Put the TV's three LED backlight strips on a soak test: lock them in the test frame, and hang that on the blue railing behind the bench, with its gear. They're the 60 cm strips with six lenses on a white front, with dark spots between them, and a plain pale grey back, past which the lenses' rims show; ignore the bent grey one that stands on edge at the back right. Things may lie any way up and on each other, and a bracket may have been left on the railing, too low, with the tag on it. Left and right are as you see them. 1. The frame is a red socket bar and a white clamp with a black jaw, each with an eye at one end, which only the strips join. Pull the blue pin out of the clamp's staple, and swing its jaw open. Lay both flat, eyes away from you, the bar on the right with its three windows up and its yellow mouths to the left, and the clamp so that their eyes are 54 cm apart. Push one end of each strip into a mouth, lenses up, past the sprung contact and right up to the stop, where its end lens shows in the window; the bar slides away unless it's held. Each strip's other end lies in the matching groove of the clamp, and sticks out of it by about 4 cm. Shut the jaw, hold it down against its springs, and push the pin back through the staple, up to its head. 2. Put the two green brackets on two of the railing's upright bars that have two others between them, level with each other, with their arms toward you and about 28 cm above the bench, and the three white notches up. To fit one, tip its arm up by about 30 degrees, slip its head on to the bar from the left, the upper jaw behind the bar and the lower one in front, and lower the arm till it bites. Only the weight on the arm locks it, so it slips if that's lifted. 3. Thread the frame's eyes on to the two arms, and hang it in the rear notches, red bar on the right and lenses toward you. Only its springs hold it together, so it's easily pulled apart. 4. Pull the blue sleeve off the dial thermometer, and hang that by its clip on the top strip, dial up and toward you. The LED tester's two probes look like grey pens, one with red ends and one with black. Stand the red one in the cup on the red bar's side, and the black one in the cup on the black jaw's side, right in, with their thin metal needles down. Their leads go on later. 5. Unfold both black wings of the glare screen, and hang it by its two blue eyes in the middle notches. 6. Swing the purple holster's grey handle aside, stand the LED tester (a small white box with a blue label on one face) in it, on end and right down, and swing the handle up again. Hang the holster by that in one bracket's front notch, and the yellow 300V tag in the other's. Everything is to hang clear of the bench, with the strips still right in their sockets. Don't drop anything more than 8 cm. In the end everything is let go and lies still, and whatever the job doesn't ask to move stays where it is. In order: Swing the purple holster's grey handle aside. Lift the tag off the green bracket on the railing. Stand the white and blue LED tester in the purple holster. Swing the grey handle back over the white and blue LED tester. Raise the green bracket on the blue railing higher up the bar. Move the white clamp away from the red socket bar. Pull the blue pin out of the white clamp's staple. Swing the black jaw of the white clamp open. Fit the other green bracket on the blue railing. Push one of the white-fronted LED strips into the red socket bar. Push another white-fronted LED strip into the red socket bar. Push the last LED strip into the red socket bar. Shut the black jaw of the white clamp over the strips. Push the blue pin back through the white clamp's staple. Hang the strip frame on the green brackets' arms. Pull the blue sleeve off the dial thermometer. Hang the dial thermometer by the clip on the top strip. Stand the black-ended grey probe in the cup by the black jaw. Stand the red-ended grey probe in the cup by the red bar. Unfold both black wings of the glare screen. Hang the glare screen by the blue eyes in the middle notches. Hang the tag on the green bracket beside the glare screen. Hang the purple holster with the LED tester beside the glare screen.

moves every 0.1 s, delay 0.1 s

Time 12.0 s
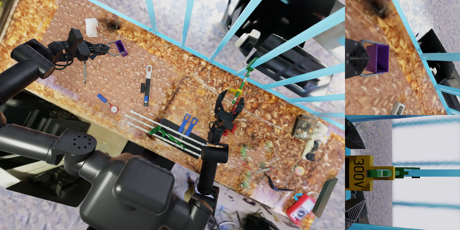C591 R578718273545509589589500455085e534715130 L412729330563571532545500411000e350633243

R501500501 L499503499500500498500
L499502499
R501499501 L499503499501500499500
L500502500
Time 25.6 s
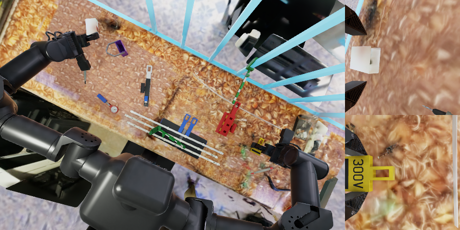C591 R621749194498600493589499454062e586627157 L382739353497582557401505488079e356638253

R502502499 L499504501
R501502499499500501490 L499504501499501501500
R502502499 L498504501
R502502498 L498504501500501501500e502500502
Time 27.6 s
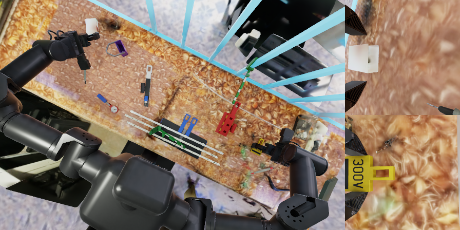C591 R622751192496599489589499455062e586629161 L381741355496582557400501492079e356641254

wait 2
R500500500500500500520
R500500500500500500520
R500500500500500500518
R500500500500500500508
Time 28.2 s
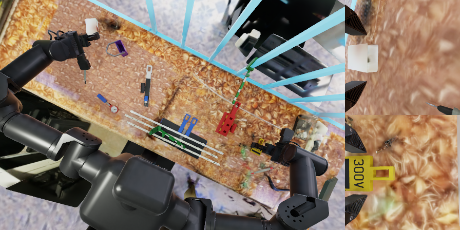C591 R622751192496599489589499455079e586629161 L381741355496582557400500492079e356641254

hold
hold
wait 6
R500497500 L500503502
R500494501 L499506504
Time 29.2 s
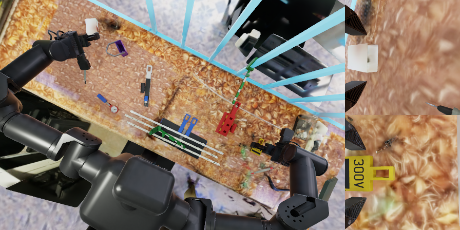C591 R622751192496599489589499455081e586629161 L381742355495582557400500492079e356642254

R500493501 L501507504
R500493500 L501507504
R500494499 L501506504
R500495499 L501505504
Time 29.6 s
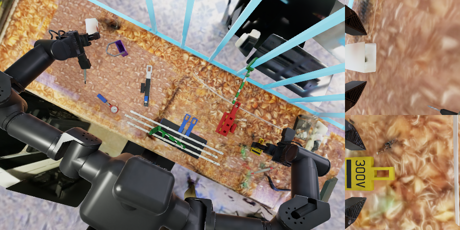C591 R623749193496599490589499455081e586628161 L381744356495582557400500492079e357646254

R499496499 L501504504500501500500
R499496499 L501503504
R500496499 L502503503
R500496499 L502502503
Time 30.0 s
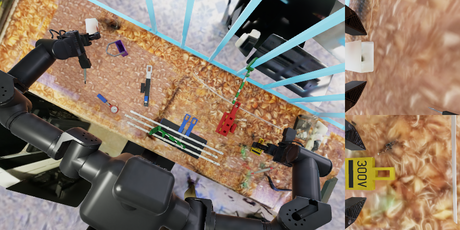C591 R623747193496599490589499455081e586627161 L380746358496582557400500493079e357650255

R500496499 L502502503
R500497499 L501501503
R500498498 L501501503
R499498498 L501501502
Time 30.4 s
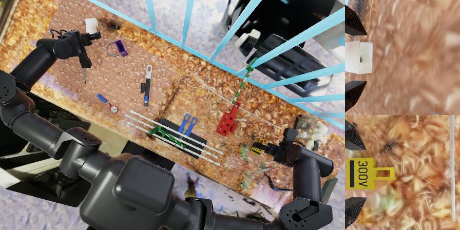C591 R623746193496599490589499455081e586627160 L380748359496582557400500493079e357652255

R499497498 L501501502
R500498498 L501501502
R500498499 L501500502
R500498498 L501500502
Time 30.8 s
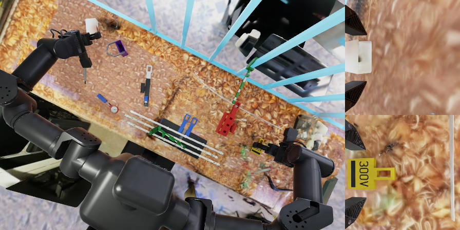C591 R623745193496599490589499455081e586626160 L380748359496582557400500493079e358654255

R500497499 L501501502
R500497499 L501501502
R500498499 L502501502
R500498498 L501500503
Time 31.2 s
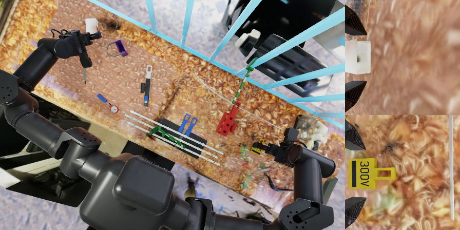C591 R623744194496599490589499455081e585626160 L380749360496582557400500493079e358655255

R500498498 L501501502
R500498498 L501500502
R499499498 L502499501
L502498501
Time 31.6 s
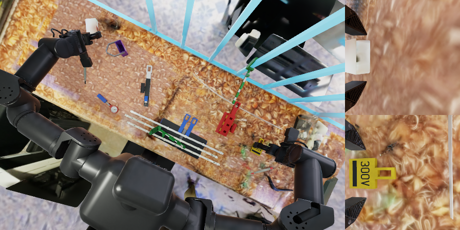C591 R623744194496599490589499455081e585625160 L380750360496582557400500493079e358656255

R499500498 L501499501
R499500498
R500500498
L501498500
L501498500
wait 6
L500500500500500500460
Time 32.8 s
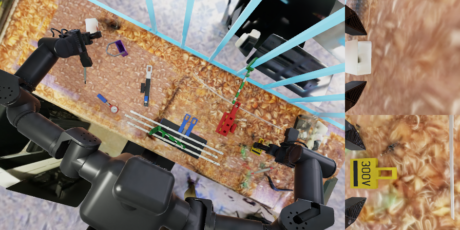C591 R623744193496599489589499455081e585625160 L380749360496582557400500493079e358656255

L500500500500500500460
L500500500500500500460
L500501500500500500460
L500500500500500500460
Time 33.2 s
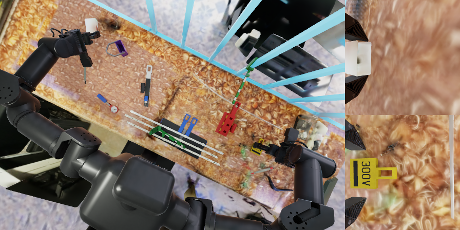C591 R623744193496599489589499455081e585625160 L381749360496582557400500493059e358656255

L500500500500500500460
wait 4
L507479497
L513457493
L520446492
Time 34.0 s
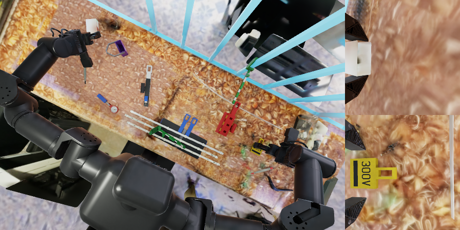C591 R623744193496599489589499455081e585625160 L384742358497583556400502492060e357650255

L525449488
L532458482501500500490
L534461482501499497490
L529471485500495492490
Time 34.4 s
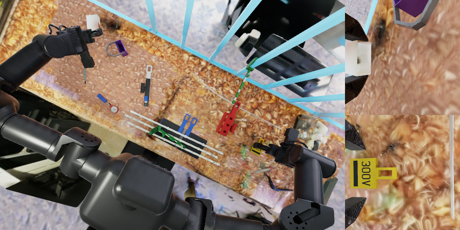C591 R623744193496599489589499455081e585625160 L397725351497583556400503491060e356635253

L523477490500491487490
L515485493499489485490
L511488496499489485490
L509490497499489486490
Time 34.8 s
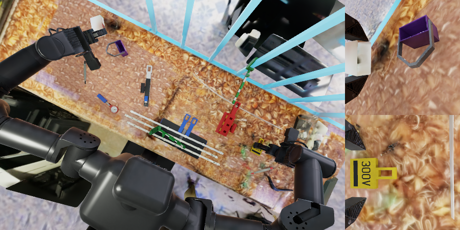C591 R623744193496599489589499455081e585625160 L404719347507584554406523476060e355629250

L509491496498489486490
L509491497498489485490
L508491498498489485490
L507493497497490486490
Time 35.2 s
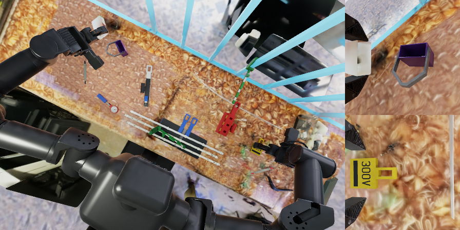C591 R623744193496599489589499455081e585625160 L409717345516584552418541460060e354627247

L507493498496490486490
L507494498496489486490
L506493499497489486490
L506494498496489486490
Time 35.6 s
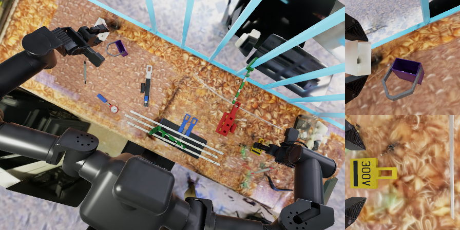C591 R623744193496599489589499455081e585625160 L412715344525583550433552447060e353627245

L506494498496489485490
L506494498495489486490
L505496498494490487490
L506495499494490486490
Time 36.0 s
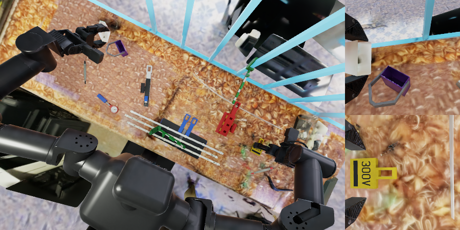C591 R623744193496599489589499455081e585625160 L415714342534581548454559433060e352627243

L505496499494489486490
L505496499494490486490
L504496499494490486490
L504496499493490486490
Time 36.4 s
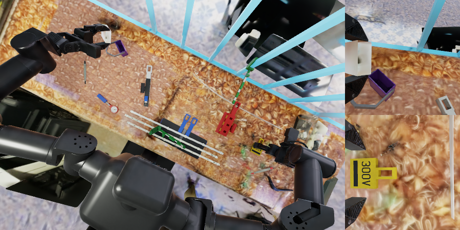C591 R623744193496599489589499455081e585625160 L418713340545577546481558421059e351627242

L505496499492490487490
L505496500492490487490
L505497499492491487490
L504498499492491486490
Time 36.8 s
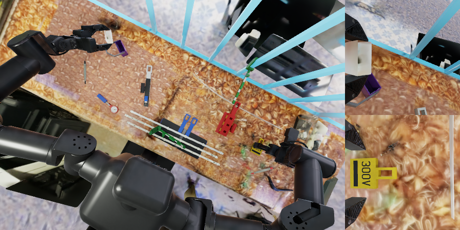C591 R623744193496599489589499455081e585625160 L420712339553573543503549413059e351629241

L505498499491491486490
L505499499491491487490
L505498499492492488490e501499502
L503498500495495492490e501498501
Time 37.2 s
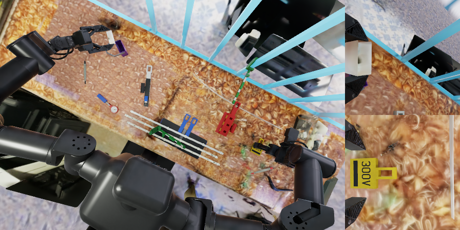C591 R623744193496599489589499455081e585625160 L423711338562567541523534409059e350630241

L500501499495495494490
L502501499493494492490
L503501499493495492490
L503500500494496493490
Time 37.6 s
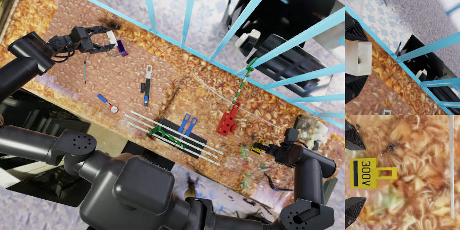C591 R623744193496599489589499455081e585625160 L423712338565565540531525408059e351630242

L502500500494496493490
L502500500495496493490
L502500500496496494490
L502499500497498496490
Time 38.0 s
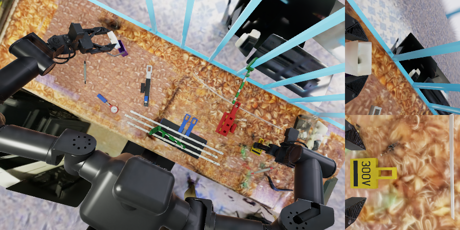C591 R623744193496599489589499455081e585625160 L424712337569561538539514409059e350631242

L501499500498499497490
L501500501498498497490
L501501501498498497490
L501501501498498497490
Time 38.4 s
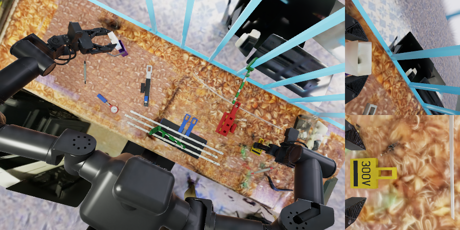C591 R623744193496599489589499455081e585625160 L425712337571560538542508409059e350632243

L501501501497498497490
L502501500497499497490
L502501500498498497490
L501501501498498496490
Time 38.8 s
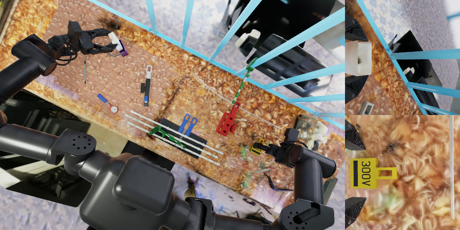C591 R623744193496599489589499455081e585625160 L425713337572558537544502410059e350633243

L501500500498499497490
hold
hold
hold
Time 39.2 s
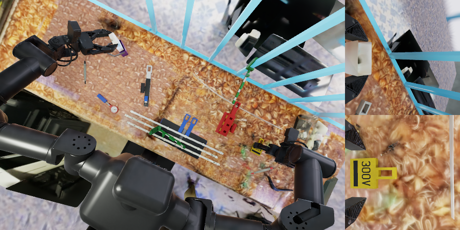C591 R623744193496599489589499455081e585625160 L425713337573557537545499411059e350634243

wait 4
L501501501
L501502501
L500503500
L500503500
L500504500500500501490
L500504500
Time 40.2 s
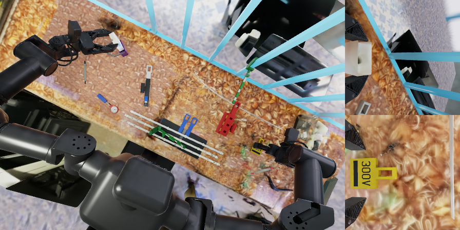C591 R623744193496599489589499455081e585625160 L426714337573557537545499411059e351634244

L500504500
L500503501
L499503500
L499503500
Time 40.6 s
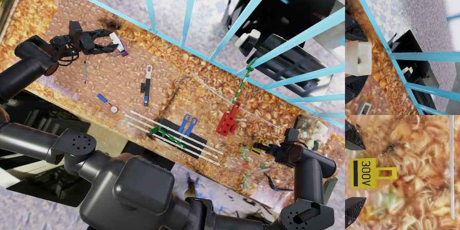C591 R623744193496599489589499455081e585625160 L426715337573557537545499411059e351635244

L499504500
L500504500
L500504499499500501490
L500504499
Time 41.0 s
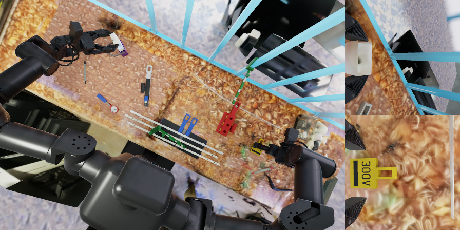C591 R623744193496599489589499455081e585625160 L426716337573558537545499411059e351635244

L500503500
L500503500
L499503500
L499504499
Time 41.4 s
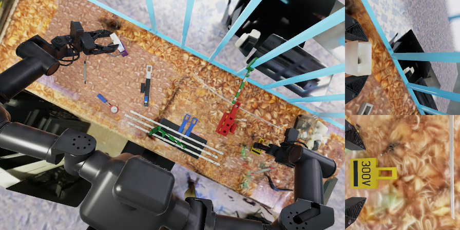C591 R623744193496599489589499455081e585625160 L426717337573558536545499411059e351636245

L500504499
L500505499
L499504500
L499504500
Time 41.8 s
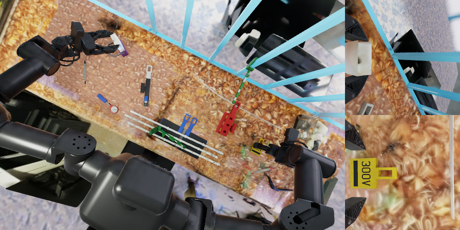C591 R623744193496599489589499455081e585625160 L426718337573558536545499411059e351636245

L500504499
L500504499
L499504499
L499504500
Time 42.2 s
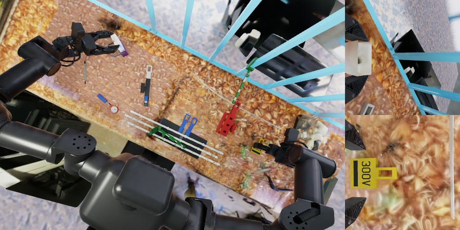C591 R623744193496599489589499455081e585625160 L426719337573558536545499411059e351637245

L500504499
L500504499
L500504499
L500504499
